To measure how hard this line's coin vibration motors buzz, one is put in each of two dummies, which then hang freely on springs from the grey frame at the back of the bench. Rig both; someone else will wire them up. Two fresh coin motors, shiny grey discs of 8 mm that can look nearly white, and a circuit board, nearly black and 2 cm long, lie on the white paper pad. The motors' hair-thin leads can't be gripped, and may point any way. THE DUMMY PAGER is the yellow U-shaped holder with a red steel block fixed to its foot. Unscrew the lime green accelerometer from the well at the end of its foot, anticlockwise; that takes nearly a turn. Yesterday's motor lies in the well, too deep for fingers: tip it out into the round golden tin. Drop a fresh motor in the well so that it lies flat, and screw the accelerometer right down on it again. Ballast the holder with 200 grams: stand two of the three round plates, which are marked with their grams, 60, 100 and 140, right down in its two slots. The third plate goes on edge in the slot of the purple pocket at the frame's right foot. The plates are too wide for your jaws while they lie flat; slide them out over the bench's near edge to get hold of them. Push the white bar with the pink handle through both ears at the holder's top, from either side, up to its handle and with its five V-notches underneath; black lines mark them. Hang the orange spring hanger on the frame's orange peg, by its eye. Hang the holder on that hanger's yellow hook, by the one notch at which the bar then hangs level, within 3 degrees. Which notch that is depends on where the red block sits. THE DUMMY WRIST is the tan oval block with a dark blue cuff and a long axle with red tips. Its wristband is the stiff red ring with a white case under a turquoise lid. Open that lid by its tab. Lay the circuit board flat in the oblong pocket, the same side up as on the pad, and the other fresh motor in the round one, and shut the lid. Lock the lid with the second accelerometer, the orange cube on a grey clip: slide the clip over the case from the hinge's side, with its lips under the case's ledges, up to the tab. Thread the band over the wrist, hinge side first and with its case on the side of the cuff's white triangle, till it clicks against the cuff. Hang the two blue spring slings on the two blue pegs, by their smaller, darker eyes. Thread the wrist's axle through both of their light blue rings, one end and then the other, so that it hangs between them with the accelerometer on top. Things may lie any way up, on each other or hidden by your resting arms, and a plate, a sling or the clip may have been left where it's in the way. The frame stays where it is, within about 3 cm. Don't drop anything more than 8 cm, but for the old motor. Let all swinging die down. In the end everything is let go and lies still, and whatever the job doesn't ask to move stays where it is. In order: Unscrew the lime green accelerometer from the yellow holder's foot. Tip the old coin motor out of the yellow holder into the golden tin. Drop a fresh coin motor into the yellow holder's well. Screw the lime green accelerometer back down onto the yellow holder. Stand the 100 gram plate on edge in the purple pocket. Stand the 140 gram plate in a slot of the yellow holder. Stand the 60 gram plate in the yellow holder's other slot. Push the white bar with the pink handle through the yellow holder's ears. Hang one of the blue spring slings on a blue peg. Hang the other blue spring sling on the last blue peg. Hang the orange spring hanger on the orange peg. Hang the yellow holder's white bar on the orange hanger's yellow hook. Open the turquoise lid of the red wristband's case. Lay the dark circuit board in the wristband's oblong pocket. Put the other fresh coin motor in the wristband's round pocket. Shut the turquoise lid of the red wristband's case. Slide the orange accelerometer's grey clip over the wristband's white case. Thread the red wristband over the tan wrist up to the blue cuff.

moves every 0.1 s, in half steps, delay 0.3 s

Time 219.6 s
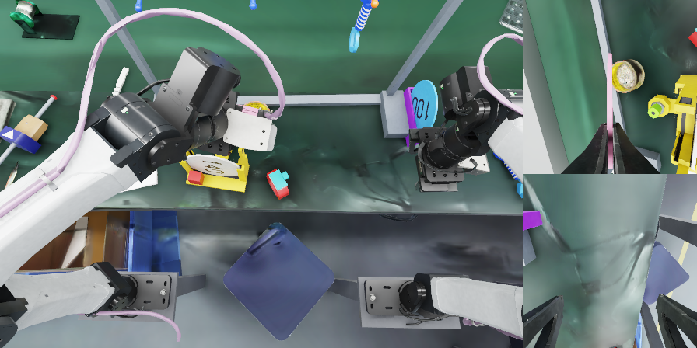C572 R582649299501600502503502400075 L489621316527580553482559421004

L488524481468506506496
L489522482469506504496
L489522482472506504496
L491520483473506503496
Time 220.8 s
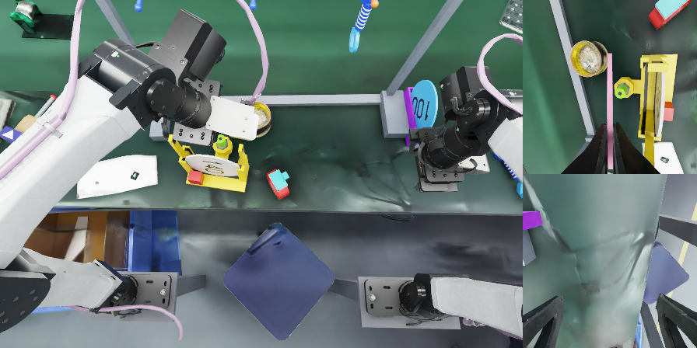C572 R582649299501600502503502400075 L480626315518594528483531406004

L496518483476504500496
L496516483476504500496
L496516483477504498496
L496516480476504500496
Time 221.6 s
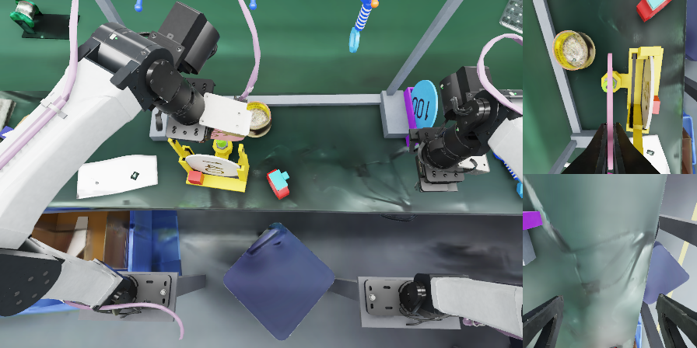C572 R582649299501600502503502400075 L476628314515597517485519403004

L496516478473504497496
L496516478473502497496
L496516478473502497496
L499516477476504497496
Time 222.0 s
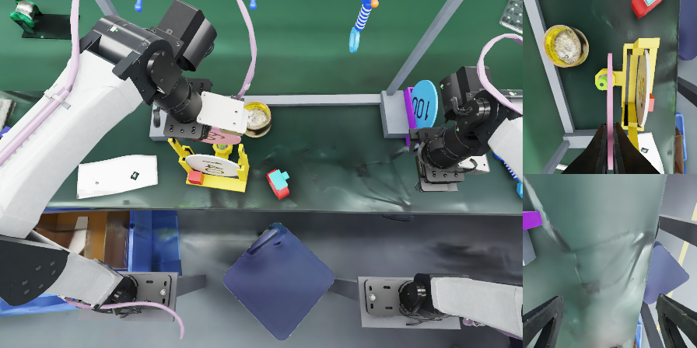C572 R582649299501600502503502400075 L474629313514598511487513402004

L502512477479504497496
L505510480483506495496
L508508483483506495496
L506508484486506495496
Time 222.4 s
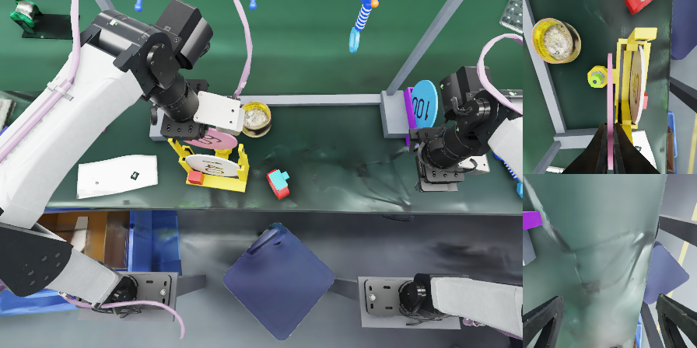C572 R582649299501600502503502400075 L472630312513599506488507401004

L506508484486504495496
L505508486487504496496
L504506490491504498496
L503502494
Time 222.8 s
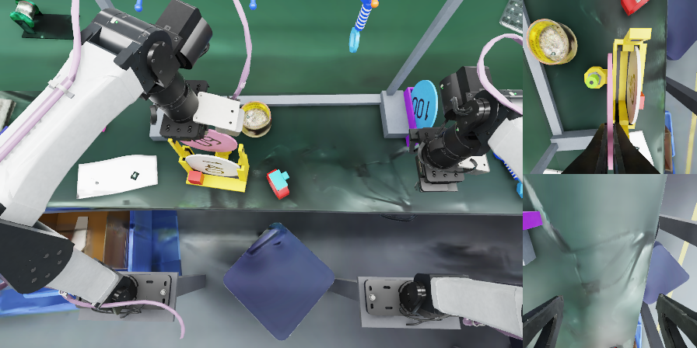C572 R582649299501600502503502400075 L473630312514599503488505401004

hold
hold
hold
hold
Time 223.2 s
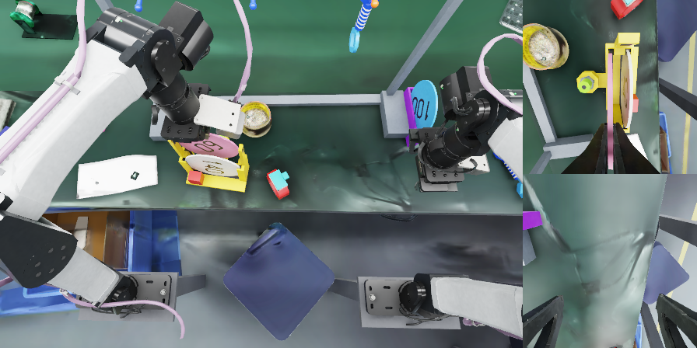C572 R582649299501600502503502400075 L473631310515599498486500401004

hold
L499502501
L497506503
L496510502
L496512502
L496516502
L497514500500502500496
L499512501
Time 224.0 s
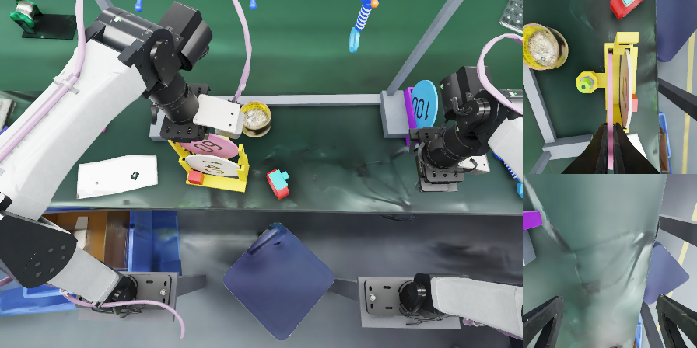C572 R582649299501600502503502400075 L473631310515599498486500401004

L499508501
L500508500
L500508500
L500508500
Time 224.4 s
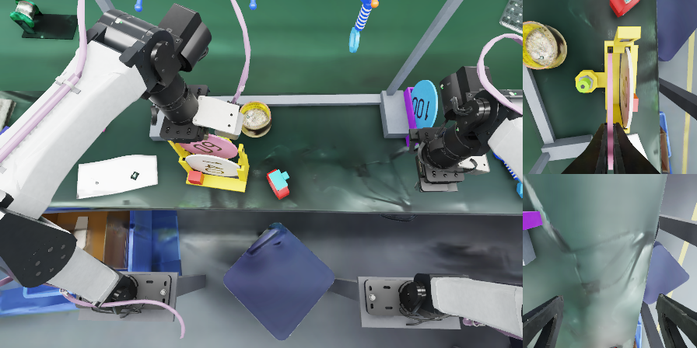C572 R582649299501600502503502400075 L472632310515599497486500401004

L500508500
hold
hold
hold
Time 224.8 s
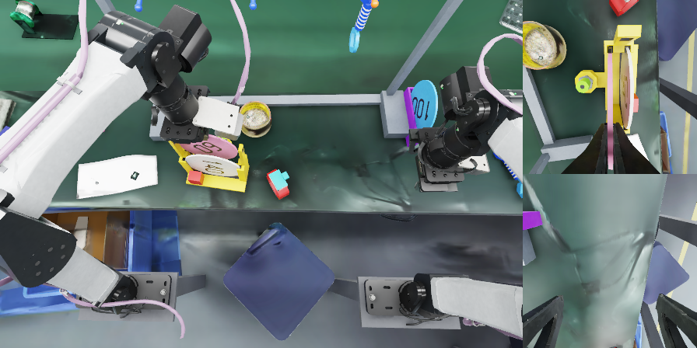C572 R582649299501600502503502400075 L472633310515599497485499401004

hold
hold
L500500500
L500502500
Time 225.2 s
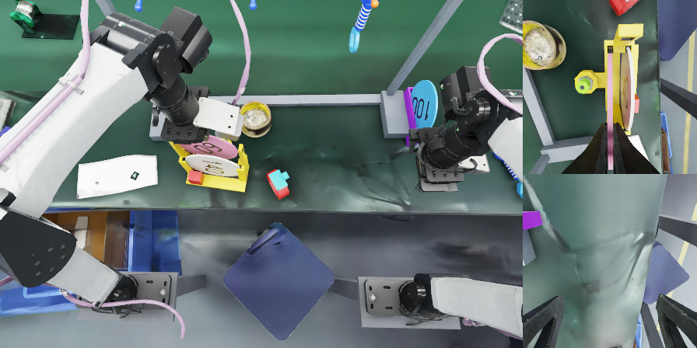C572 R582649299501600502503502400075 L472634310515599497485499401004

L500504500
L500506500
L500506500
L500506500
L499506499
L499506499
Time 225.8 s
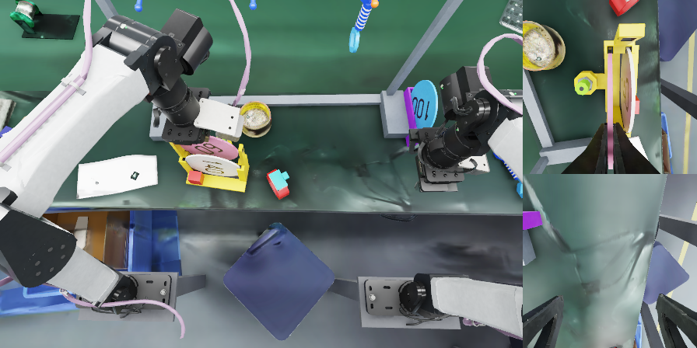C572 R582649299501600502503502400075 L473635310516599497485499401004

L497506500
L496504499
L496504499
L496504499
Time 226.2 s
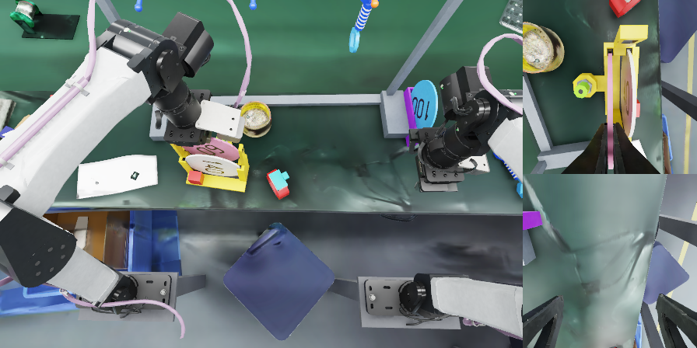C572 R582649299501600502503502400075 L473636310516599496485499401004

L494500500
L494498500
L494496500
L494496500
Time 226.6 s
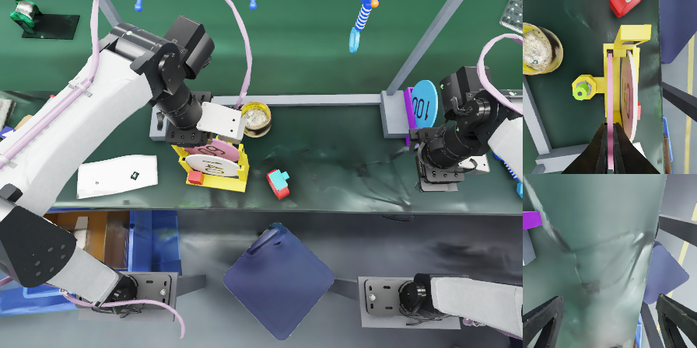C572 R582649299501600502503502400075 L473638310517598496485499401004

L494496500
L493496499
L494496500
L494496500
L496496499
L496496499
L496498499
L496500499
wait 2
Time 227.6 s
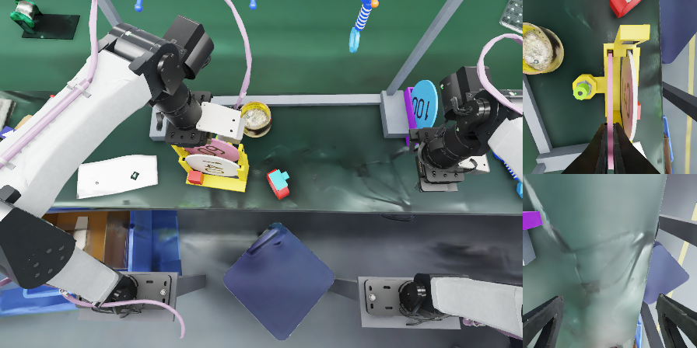C572 R582649299501600502503502400075 L473637310517599497485499401004

hold
L497512500
L497522500
L497532500
L499540501
L497540503
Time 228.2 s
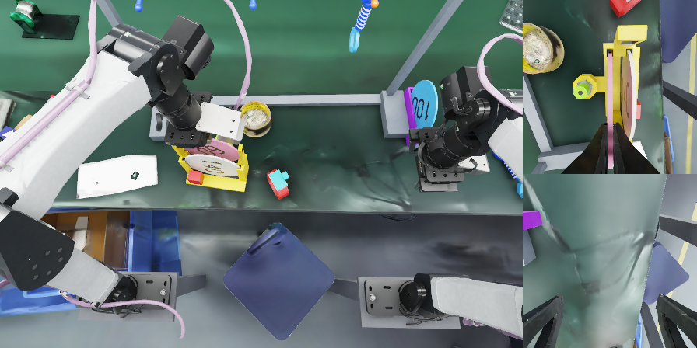C572 R582649299501600502503502400075 L473637310517599498485500401004

L497534503
L499530501
L499528501
L500526503
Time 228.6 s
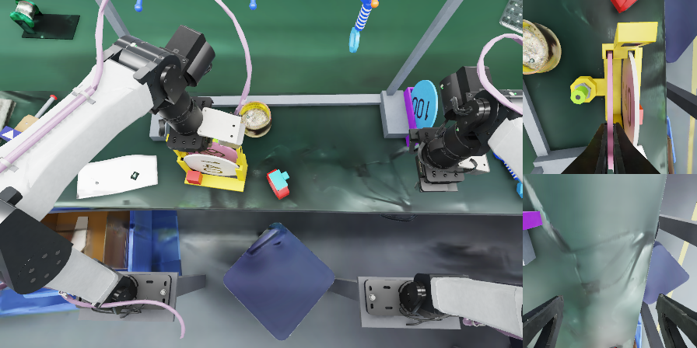C572 R582649299501600502503502400075 L473642310516599498485501401004

L501524501
L501520501
L501520501
L501516501
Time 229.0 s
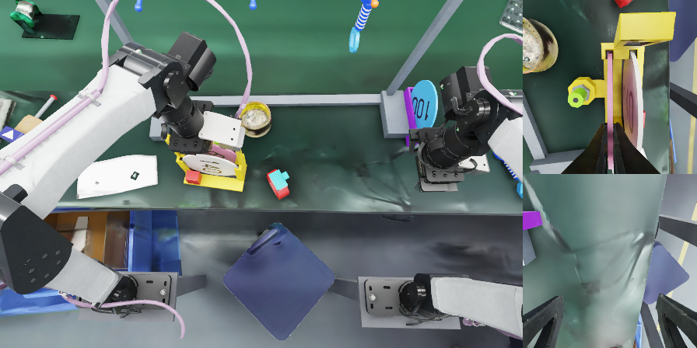C572 R582649299501600502503502400075 L472644310516599499485501401004

L501514501
L501512501
L501512501
L503512500
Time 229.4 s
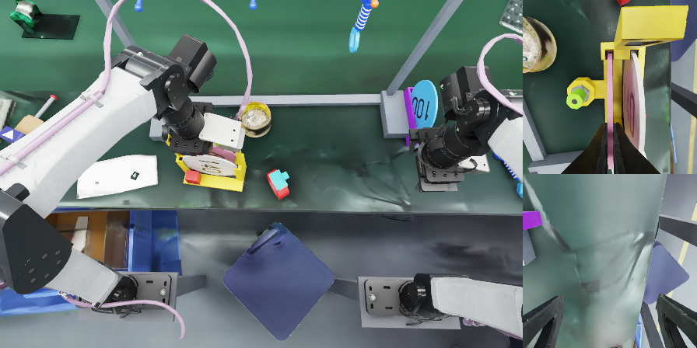C572 R582649299501600502503502400075 L472645310515599499485501401004

L503510500
L501510501
L501508501
L501506501
L501506501
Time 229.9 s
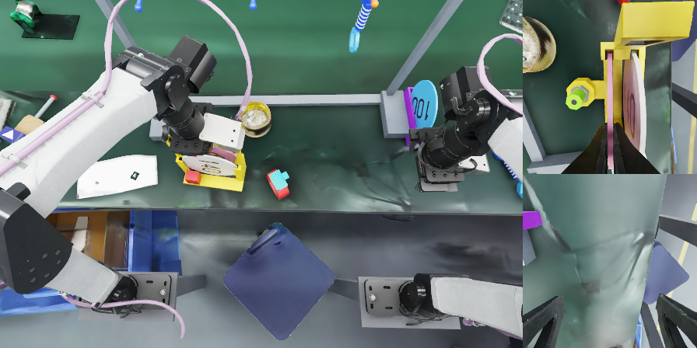C572 R582649299501600502503502400075 L472646310515599499485501401004

L501506501
L501506501
L501506501
L501506501
L501506501
L503506500
L501506501
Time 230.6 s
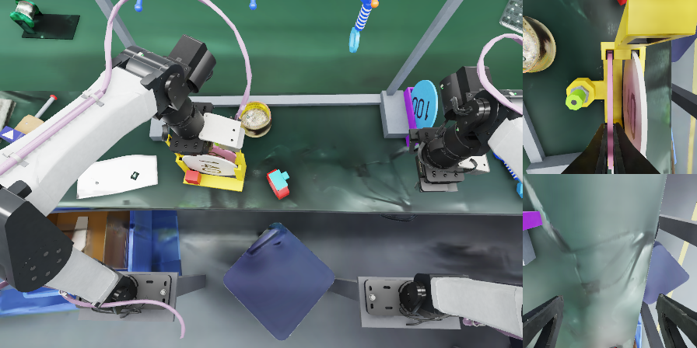C572 R582649299501600502503502400075 L472646310516599498485500401004

L501506501
L501506501500500503514
L503506500500500503509
L501504501501500501507
L504490498
L504484498506500497500
L504482498
L504482498
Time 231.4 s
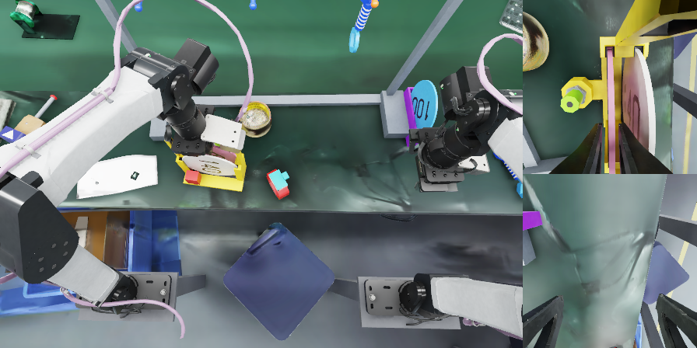C572 R582649299501600502503502400075 L472649310513599496486498401013

L501484499
L501488499
L500496500
hold
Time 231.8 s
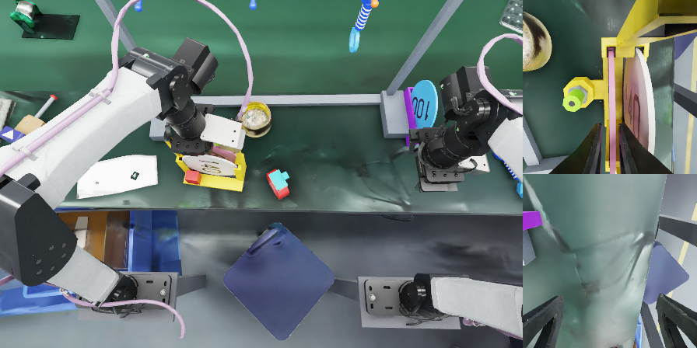C572 R582649299501600502503502400075 L472648310514599497485499401013

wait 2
L499496499
L496488499
L496478499497500500500
L493468499
L494460500
L493460499
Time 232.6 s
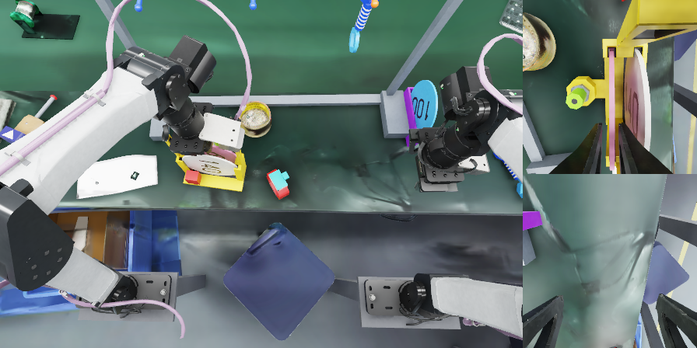C572 R582649299501600502503502400075 L472647310515599498486500401013

L490460496
L490460496
L483454504500496497535
L479448511503492497535
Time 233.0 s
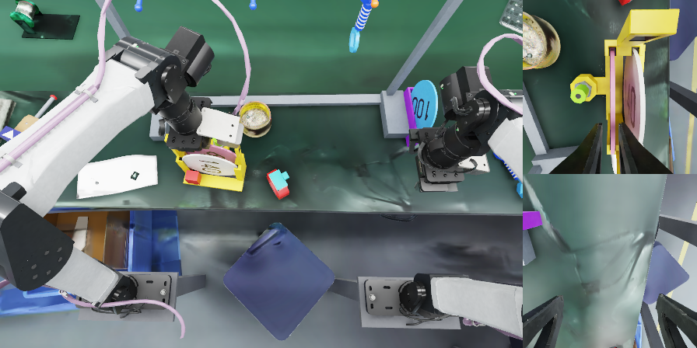C572 R582649299501600502503502400075 L471642311515599498486501401013

L463434531510478495519
L454424545515466492500
L439416555519456491500
L432416560522448491500
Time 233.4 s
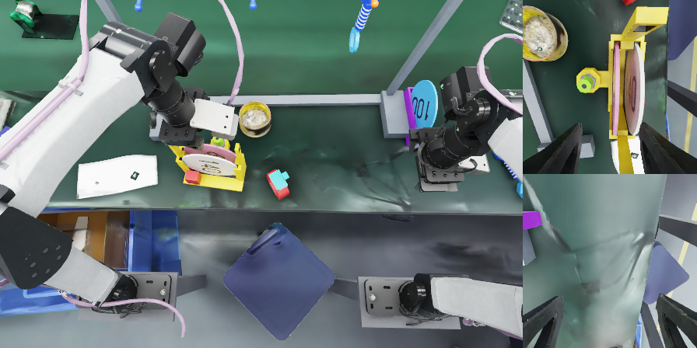C572 R582649299501600502503502400075 L469636313515599500489502401047

L425416561522444491500
L421418563524442489500
L412420563524440489500
L407420564524438489500
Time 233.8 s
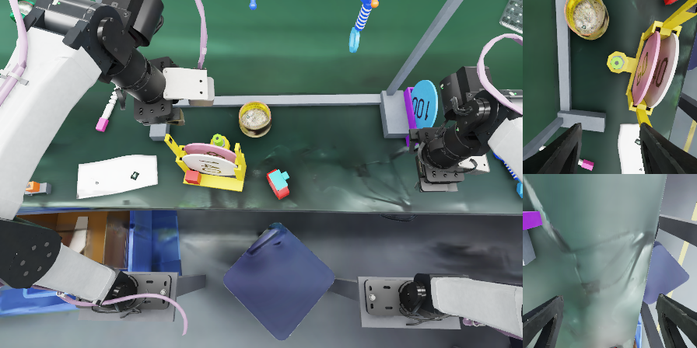C572 R582649299501600502503502400075 L460624322518597514512512402047

L405424562524438489500
L404428564524438489500
L401446564519438488500
L398460570516438488500
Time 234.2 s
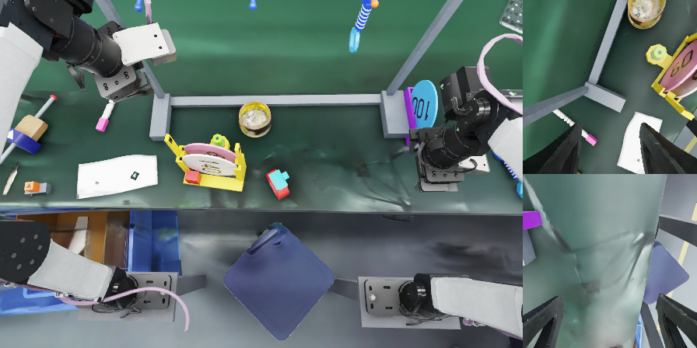C572 R582649299501600502503502400075 L445613332516594531543521412047

L396488578511438488500
L396508584505440488500
L400536582499444489500
L404554578495448490500
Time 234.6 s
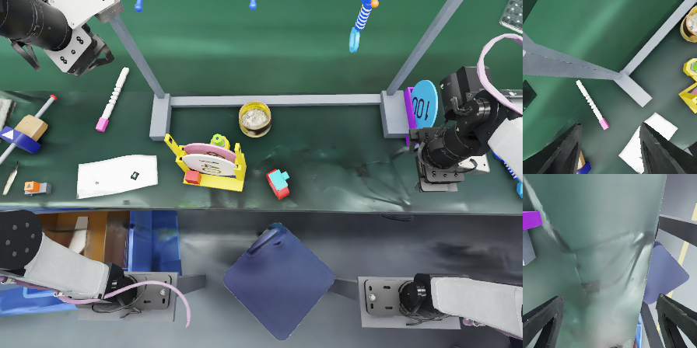C572 R582649299501600502503502400075 L429603340509589545569527433047

L415582566487456491500
L426594560483462492500
L437610548478470494500
L444620538474474495500
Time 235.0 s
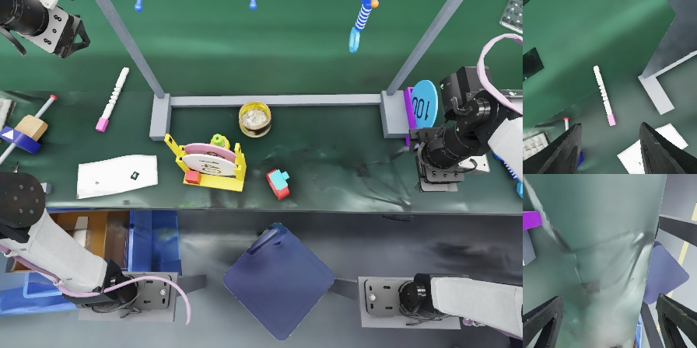C572 R582649299501600502503502400075 L413608350501590544587521455047

L451628523470478494500
L455634516469480496500
L462632503466482496500
L467628497467484497500
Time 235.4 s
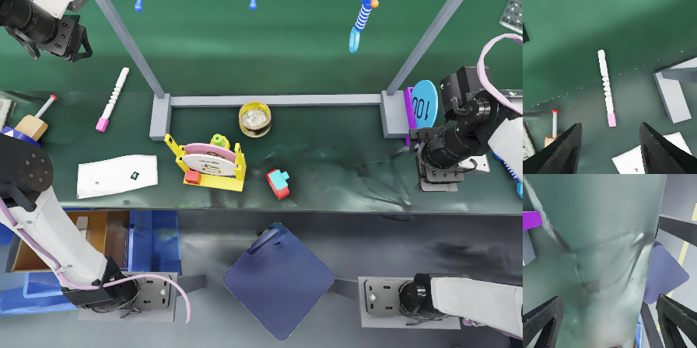C572 R582649299501600502503502400075 L404626356499595531593512466047

L473614491469488499500
L477604487472490498500
L479588484474492498500
L482578484476492500500
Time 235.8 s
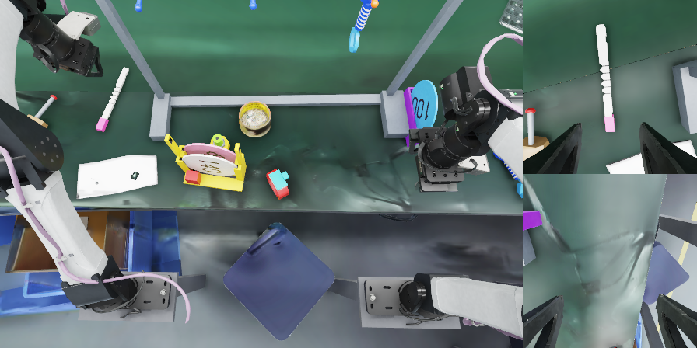C572 R582649299501600502503502400075 L400646357500599514596504473047

L484566485479494500500
L487558485482494499500
L489546485484496499500
L491536486489496501500
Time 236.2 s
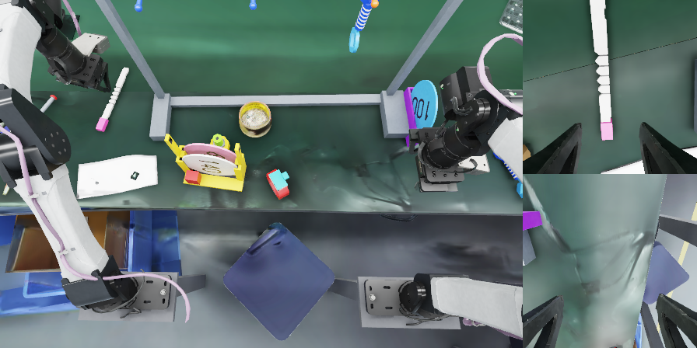C572 R582649299501600502503502400075 L398658355502600502597499476047

L491530489492498500500
L492526490492498500500
L491526492492498500500
L491524495493498502500
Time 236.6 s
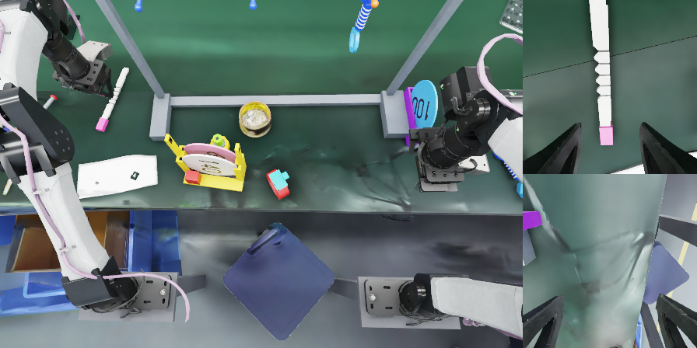C572 R582649299501600502503502400075 L397662353502600498597497478047

L491524495493498502500
L491524495493498502500
L491520495494498500500
L494512495
hold
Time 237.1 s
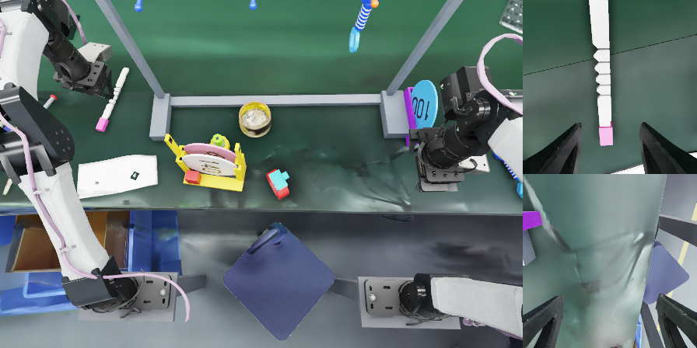C572 R582649299501600502503502400075 L397664353502600497598497478047

L500496500
L503496500
L503496500
L503496500
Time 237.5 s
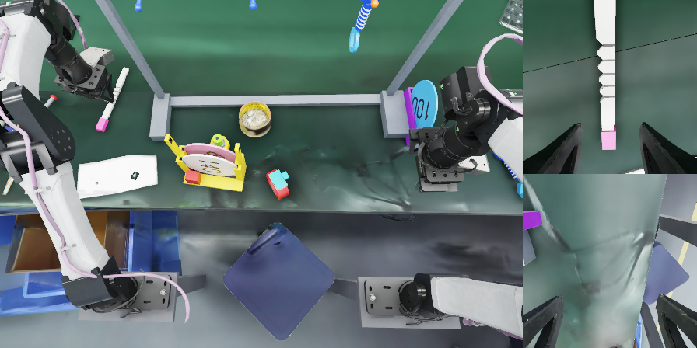C572 R582649299501600502503502400075 L396666352502600494598497479047

L503496500
L503496500
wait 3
L500500500
L499504499504500501500
L497510497507500501500
L494508500510500501500
L492500515516500504500
L488496525519500503500
L490494523517500505500
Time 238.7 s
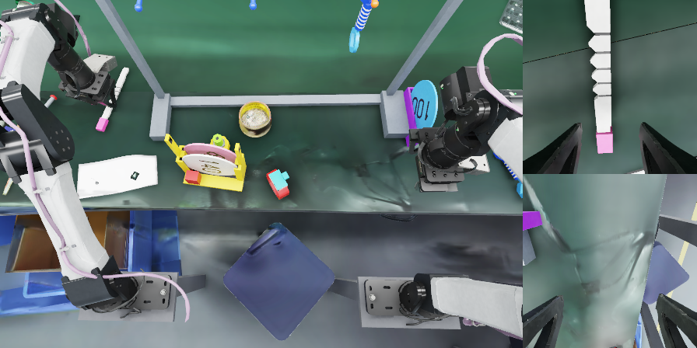C572 R582649299501600502503502400075 L397670349503600491598495479047

L490498520513500504500
L489498517513500504500
L492496517511500502500
L492500515509500502500
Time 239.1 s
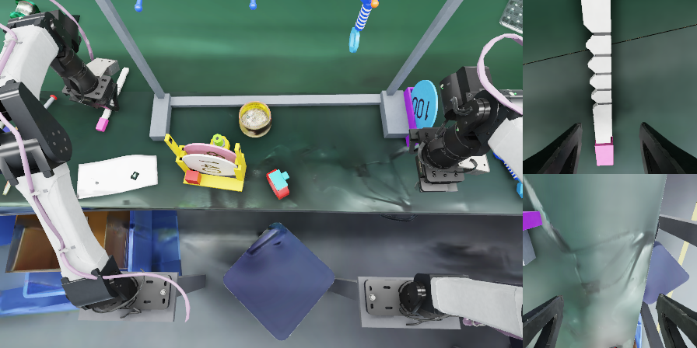C572 R582649299501600502503502400075 L397673350502600493598496479047

L492498515509500502500
L493502513509500502500
L493504510509500502500
L495504509507500501500
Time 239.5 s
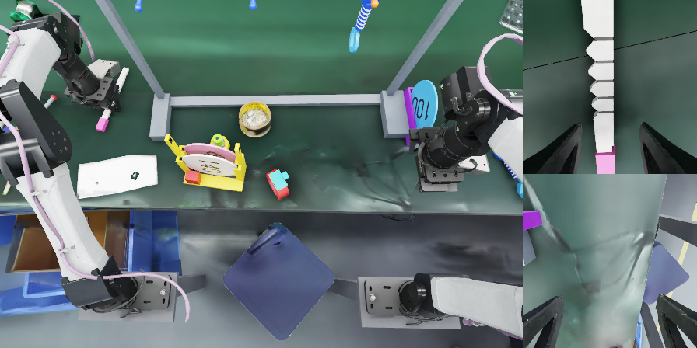C572 R582649299501600502503502400075 L396675350502600495598497479047

L492498512507500501500
L493492513509500502500
L492492515509500502500
L491492513509500502500
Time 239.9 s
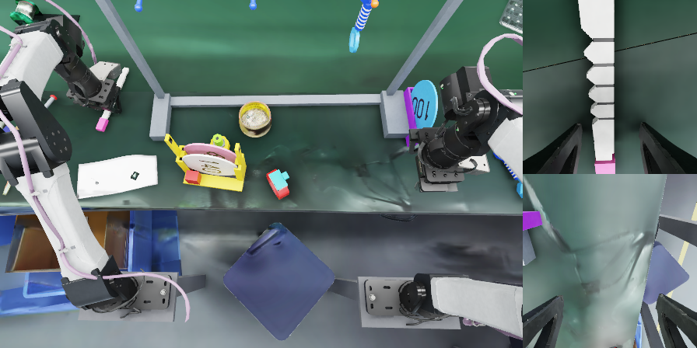C572 R582649299501600502503502400075 L396677350502600495598497479047

L492492512507500501500
L493492507
L496494504
L497494503
L501492501
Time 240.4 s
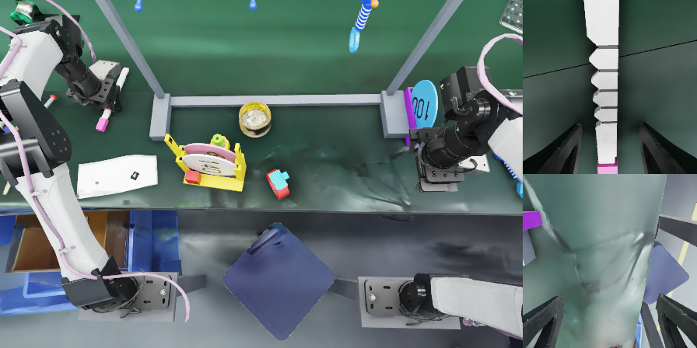C572 R582649299501600502503502400075 L396677351501600497598498479047

L501494501
L501494501
L501496501
hold
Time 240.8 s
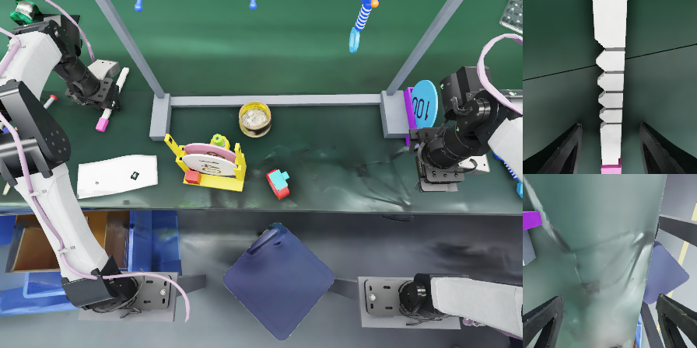C572 R582649299501600502503502400075 L395676352501600498598499480047

L501498499500502500460
L501498499500502500460
L501498499500500500471
L501500499500500500485
